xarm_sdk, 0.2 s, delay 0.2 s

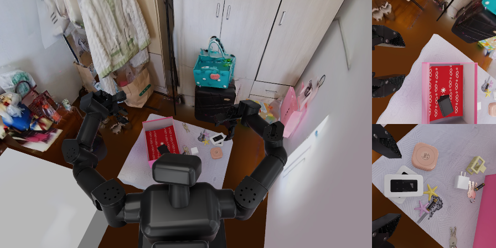R 511 -251 68, -13 32 -94, 92 39 0, 77. L 587 316 170, 8 -42 -90, -98 -19 0, 25. Camera -184 -10 1304, 53 -2 -84, -3 -100 1
right.set_servo_cartesian([510.7, -251.2, 67.7, 179.8, -20.1, 112.9])
right.set_gripper_position(795)
left.set_servo_cartesian([587.0, 315.5, 169.9, -179.7, -25.2, -79.3])
left.set_gripper_position(260)

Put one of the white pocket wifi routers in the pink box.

right.set_servo_cartesian([510.5, -254.3, 61.5, 180.0, -19.6, 113.6])
right.set_gripper_position(793)
left.set_servo_cartesian([587.0, 315.5, 170.0, -179.7, -25.2, -79.2])
left.set_gripper_position(271)
